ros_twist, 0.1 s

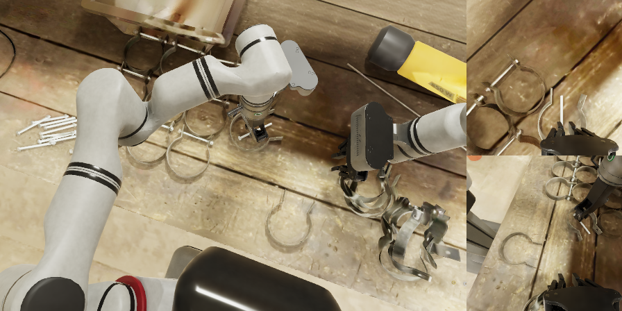R 352 -91 105, -11 36 -93, 96 29 0, 19. L 381 94 35, -1 0 -100, -70 -71 1, 14. Camera 124 46 855, 22 8 -97, 33 -94 0

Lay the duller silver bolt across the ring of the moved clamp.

right_twist: {linear: {x: 0.000, y: 0.000, z: 0.000}, angular: {x: 0.00, y: 0.00, z: 0.00}}
right_gripper: {position: 0.020}
left_twist: {linear: {x: -0.067, y: 0.061, z: 0.127}, angular: {x: -0.02, y: -0.03, z: 0.00}}
left_gripper: {position: 0.015}
